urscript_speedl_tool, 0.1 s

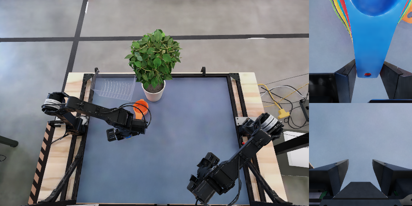R 183 918 76, -25 94 22, 59 -3 81, 46. L -144 950 252, 1 100 -3, 96 0 28, 31. Camera 1025, -1 91 42, 100 1 0

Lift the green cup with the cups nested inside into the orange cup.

speedl(in_tool([0.000, 0.000, 0.000, 0.00, 0.00, 0.00]), a=5) # right
rq_move(107) # right
speedl(in_tool([0.088, 0.080, -0.160, 0.03, 0.02, 0.32]), a=5) # left
rq_move(255) # left
